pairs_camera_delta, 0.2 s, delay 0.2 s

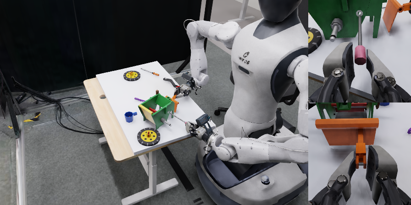R 134 -38 1501, -70 50 -50, -71 -44 55, 13. L 179 114 1285, -70 -45 55, 71 -44 55, 15. Camera 971, 0 -78 -63

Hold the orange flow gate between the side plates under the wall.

R: position x=+0 y=+9 z=-7 rotation rx=-0.3 ry=+0.0 rz=+0.0 grip=-13 | L: grip=-15
